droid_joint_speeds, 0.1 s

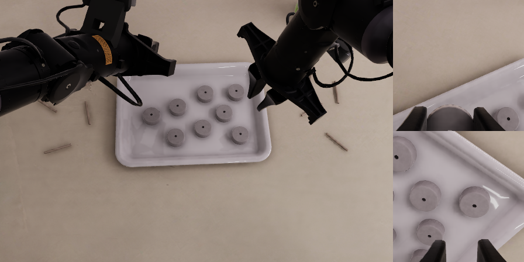R joints 25 115 -83 16 62 66, 341 -100 111, -3 23 -97, -77 -62 -13, 17. L joints -32 99 -59 13 8 -22, 402 81 141, 63 -36 -69, -37 -92 14, 29. Camera 6 -1 696, 42 -1 -91, 4 -100 3

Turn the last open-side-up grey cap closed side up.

[0.00, 0.10, 0.04, -0.64, -0.09, 0.46, 0.83, -0.04, 0.30, -0.42, -0.19, 0.68, 0.32, 0.82]
